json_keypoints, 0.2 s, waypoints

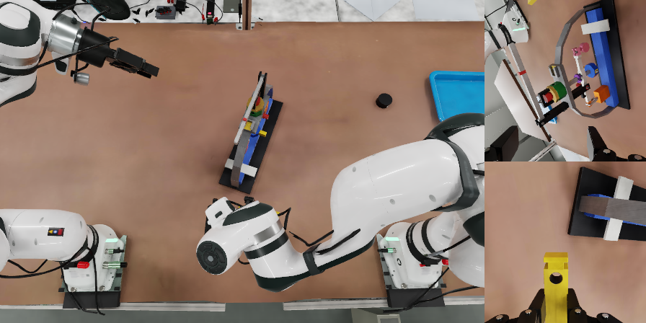R 86 0 152, 42 -27 -87, 88 -12 46, 22. L 404 267 420, -5 -82 -57, 47 48 -74, 70. Camera -88 36 1046, 36 0 -93, -1 -100 0
{"right": {"points": [36.2, 32.6, 255.7, 67.8, 2.9, 141.8, 105.1, -2.1, 161.4]}, "left": {"points": [409.8, 365.8, 488.3, 424.8, 289.1, 386.8, 382.3, 245.8, 452.8]}}

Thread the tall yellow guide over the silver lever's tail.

{"right": {"points": [37.8, 65.2, 254.4, 102.1, 22.2, 162.1, 118.2, 27.0, 173.3]}, "left": {"points": [408.5, 365.3, 489.1, 425.0, 289.5, 387.0, 382.2, 245.1, 452.9]}}
